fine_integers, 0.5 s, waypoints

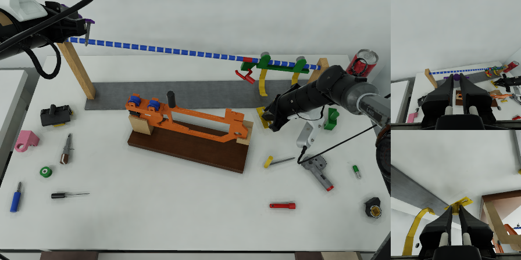R 424 -187 56, 26 42 -87, -86 51 -1, 13. L 384 209 399, 85 -22 -49, -21 -97 7, 12. Camera -4 -7 705, 50 2 -87, 1 -100 -1
42386,-18671,5603,-13205,23149,3412,1258,38387,20855,39867,25607,-2247,14918,1164

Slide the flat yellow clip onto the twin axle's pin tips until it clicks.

42327,-18661,5535,-13187,23068,3497,0,42538,13655,31807,27754,-3107,10818,0
